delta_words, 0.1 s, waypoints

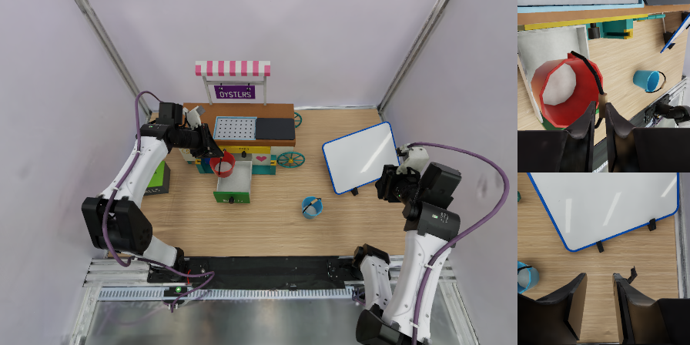R 361 629 326, 0 57 82, 100 -1 0, 31. L -150 651 463, 63 67 40, 75 -65 -12, 9. Camera 863, -2 86 51, 100 2 0

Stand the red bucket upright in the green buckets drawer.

R right 0 tipaway 0 open 1 L right 23 down 13 near 9 cw 10 tipright 4 close 9
